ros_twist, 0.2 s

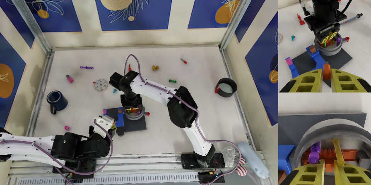R 259 29 87, -2 0 -100, 7 -100 -1, 10. L 122 110 205, 76 -45 -48, -51 -86 0, 8. Camera -175 -7 977, 51 0 -86, -3 -100 -1

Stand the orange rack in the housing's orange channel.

right_twist: {linear: {x: 0.000, y: -0.001, z: -0.008}, angular: {x: 0.00, y: 0.00, z: 0.00}}
right_gripper: {position: 0.017}
left_twist: {linear: {x: 0.000, y: 0.000, z: 0.000}, angular: {x: 0.00, y: 0.00, z: 0.00}}
left_gripper: {position: 0.000}
